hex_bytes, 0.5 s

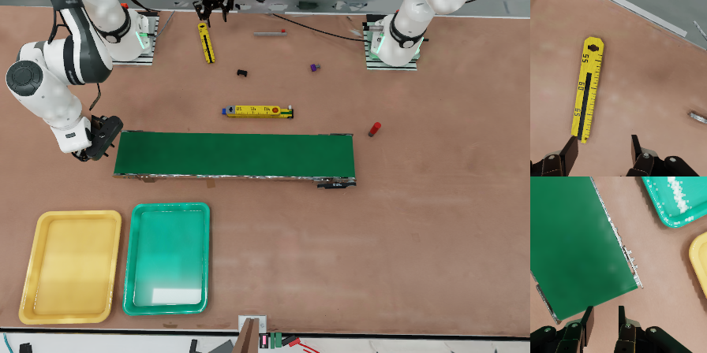R -462 874 377, 0 100 -1, -44 0 -90, 30. L -165 907 890, -3 100 -3, 90 4 43, 60. Camera 1036, 1 95 32, 100 -1 0

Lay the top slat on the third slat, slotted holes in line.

801808809800800800AA19EF6C28C38017FA97053D
